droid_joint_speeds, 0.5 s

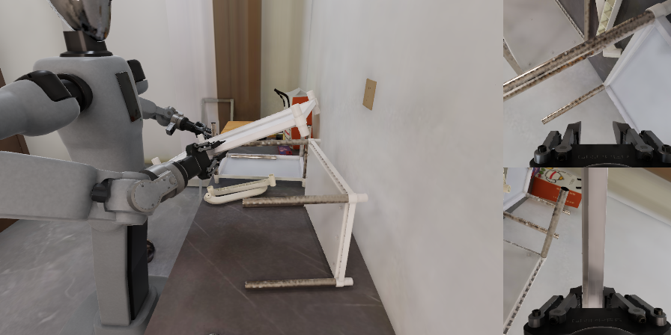R joints -128 4 65 121 -52 15 38, 400 -149 389, 48 88 7, -39 14 91, 21. L joints 144 -63 -81 -107 81 -28 -40, 255 486 208, 92 -30 -26, -8 52 -85, 39. Camera 514 -856 646, -5 91 -41, 100 6 0

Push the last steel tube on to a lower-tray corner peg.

[0.00, 0.00, 0.00, 0.00, 0.00, 0.00, 0.00, 1.00, 0.12, 0.15, 0.00, -0.11, -1.36, -0.01, 0.90, 0.63]
